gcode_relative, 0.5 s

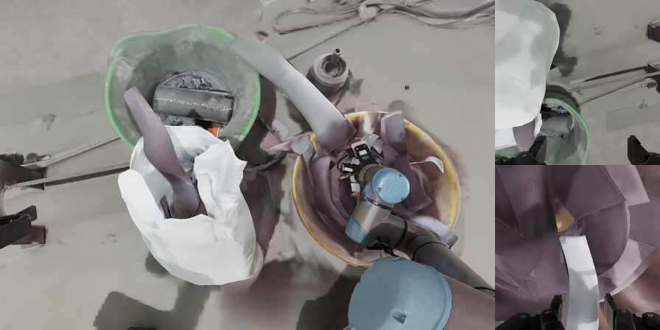R 606 -370 149, 37 -5 -93, 13 99 0, 49. L 376 371 615, 46 3 -89, -2 100 3, 88. Camera 355 -53 1120, 24 4 -97, 7 -100 -3

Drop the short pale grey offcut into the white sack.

T1 G91 G1 X-0.3 Y0.2 Z-0.9 A0.0 B0.0 C0.0 S8.5
